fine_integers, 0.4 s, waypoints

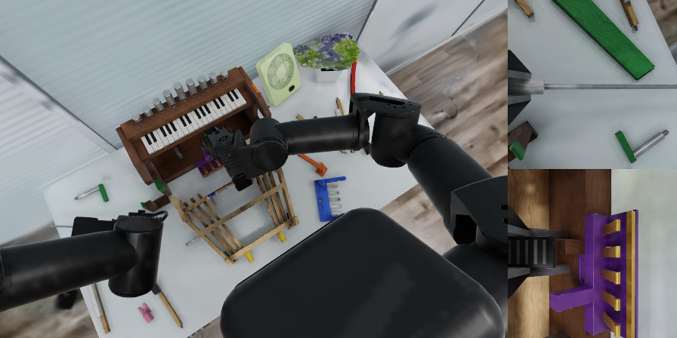R 525 -46 109, 70 0 -71, 0 100 0, 31. L 389 253 81, 26 25 -93, 83 -55 9, 16. Camera 163 28 848, 26 -16 -95, -52 -85 0
52466,-4633,10889,-21,23607,18,3129,38861,25339,8055,-26289,-14440,-5404,1600

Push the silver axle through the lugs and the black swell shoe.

52456,-4636,10896,-20,23608,20,2854,39979,26614,16905,-23743,-20961,-5316,0
